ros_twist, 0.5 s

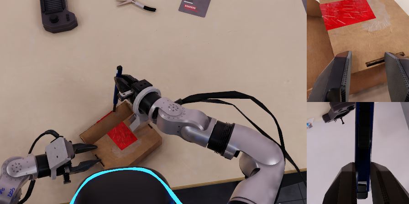R 382 12 139, 76 57 -30, -45 81 37, 13. L 232 91 64, 21 -90 -39, -97 -22 -2, 29. Camera 31 -32 791, 40 -3 -92, -11 -99 -1

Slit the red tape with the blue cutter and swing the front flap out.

right_twist: {linear: {x: 0.010, y: 0.016, z: -0.017}, angular: {x: -0.10, y: 0.03, z: 0.01}}
right_gripper: {position: 0.000}
left_twist: {linear: {x: -0.001, y: 0.000, z: -0.001}, angular: {x: 0.00, y: 0.01, z: 0.00}}
left_gripper: {position: 0.030}
